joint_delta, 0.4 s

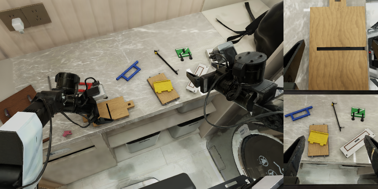R joints 12 78 -55 0 -7 2, 363 -277 229, 88 7 -46, 9 -100 1, 87. L joints -24 137 -113 36 -39 58, 430 33 41, 3 -72 -69, -100 -2 -2, 101. Camera 81 10 675, 49 -16 -85, -31 -95 0

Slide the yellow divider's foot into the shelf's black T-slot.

R392566522441738363477 L506405687286492381487
